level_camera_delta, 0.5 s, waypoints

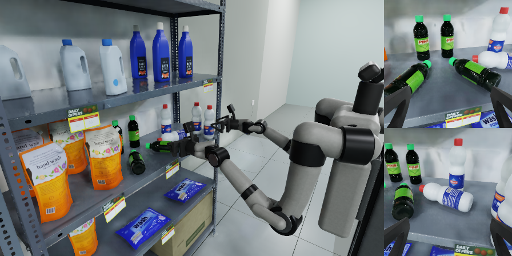R 131 397 1168, -91 7 42, 42 0 91, 89. L -67 397 904, -66 7 75, 75 0 66, 89. Base. Camera 552, 0 34 94, 100 0 0

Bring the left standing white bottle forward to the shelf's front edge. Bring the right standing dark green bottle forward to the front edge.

R500500500500501499500 L500500500499500499500 B523511497
